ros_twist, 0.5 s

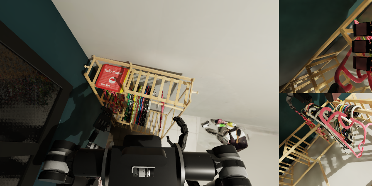R 208 -225 143, 32 67 67, 95 -19 -27, 112, tips -35 86 166, 52 205 222, 48 232 198, 47 251 166. L 357 360 28, 33 -65 -69, -94 -29 -18, 62, tips -24 -97 160, -21 -161 172, -28 -183 149, -27 -201 120. Camera 74 8 1368, 37 2 -93, 3 -100 -1

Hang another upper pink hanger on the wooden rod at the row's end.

right_twist: {linear: {x: 0.000, y: 0.000, z: 0.000}, angular: {x: 0.00, y: 0.00, z: 0.00}}
right_gripper: {position: 0.112}
right_thumb: {thumb_x: 0.000, thumb_y: 0.000, thumb_z: 0.000}
right_index: {index_x: 0.000, index_y: 0.000, index_z: 0.000}
right_middle: {middle_x: 0.000, middle_y: 0.000, middle_z: 0.000}
right_ring: {ring_x: 0.000, ring_y: 0.000, ring_z: 0.000}
left_twist: {linear: {x: 0.002, y: 0.000, z: -0.015}, angular: {x: 0.00, y: 0.00, z: 0.02}}
left_gripper: {position: 0.051}
left_thumb: {thumb_x: 0.002, thumb_y: -0.001, thumb_z: -0.001}
left_index: {index_x: -0.009, index_y: 0.018, index_z: -0.014}
left_middle: {middle_x: -0.011, middle_y: 0.021, middle_z: -0.015}
left_ring: {ring_x: -0.010, ring_y: 0.021, ring_z: -0.014}
